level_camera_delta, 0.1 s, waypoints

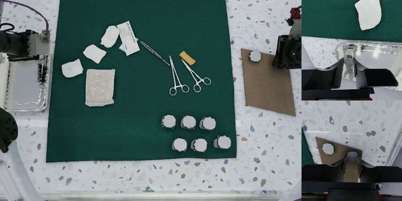R 417 820 335, -4 88 47, 100 1 6, 34. L -402 792 361, 35 91 22, 2 23 -97, 29. Camera 843, -2 97 24, 100 2 0

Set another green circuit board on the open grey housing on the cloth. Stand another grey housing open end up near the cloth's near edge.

R500466504502501499489 L500450500504500501486
